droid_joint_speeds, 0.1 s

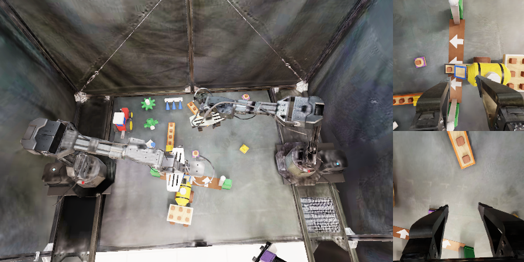R joints -21 20 -1 -1 71 60, 162 -59 94, 1 -1 -100, 19 -98 1, 46. L joints -10 2 13 3 55 -4, -63 44 166, -3 -35 -94, -99 15 -3, 39. Camera -276 10 1033, 42 -2 -91, -5 -100 0

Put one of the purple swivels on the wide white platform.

[-0.54, -0.40, 0.31, 0.05, 0.07, -0.96, 0.27, 0.60, 0.78, -0.84, -0.10, 0.70, 0.45, 0.39]
